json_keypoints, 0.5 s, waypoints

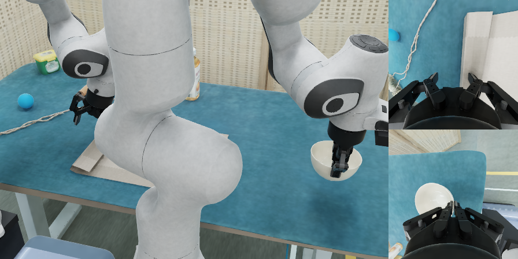R 330 -524 133, 17 1 -98, -98 -7 -17, 5. L 408 167 49, -1 37 -93, 8 -93 -37, 80. Camera -507 -474 739, 79 28 -54, 33 -94 0
{"right": {"points": [309.6, -525.0, 250.7, 342.7, -522.9, 134.7, 318.0, -524.8, 130.4]}, "left": {"points": [409.0, 122.9, 160.4, 411.8, 120.9, 30.5, 403.6, 213.2, 67.1]}}

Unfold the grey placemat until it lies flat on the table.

{"right": {"points": [310.6, -525.0, 251.1, 339.9, -523.2, 134.3, 320.1, -524.6, 131.1]}, "left": {"points": [395.4, 176.0, 275.3, 397.7, 156.2, 146.8, 391.3, 253.3, 170.8]}}
